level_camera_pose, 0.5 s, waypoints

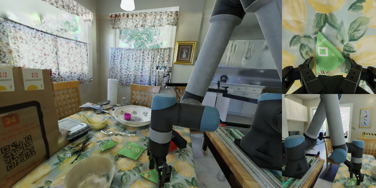R 81 378 351, 1 100 0, 33 0 -95, 68. Camera 395, 1 21 98, 100 -7 0
R520594338501600500533500405068

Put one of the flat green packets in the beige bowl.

R520594338501600500532500405036
